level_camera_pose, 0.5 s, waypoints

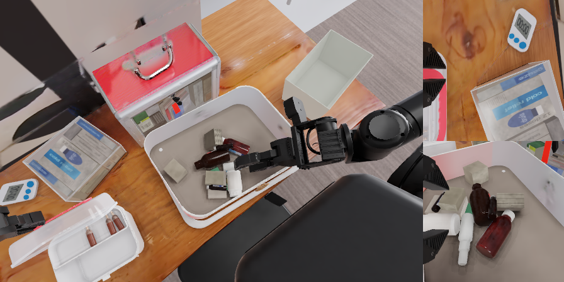R 94 683 168, -65 76 -5, 75 65 7, 60. L -430 622 13, -6 99 12, 86 -1 51, 15. Camera 821, 0 94 34, 100 0 0
R524671292435576495575565507060 L392656253494599512586499551015

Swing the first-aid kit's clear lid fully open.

R526672290436577493576564508060 L389659259505600493586499551034
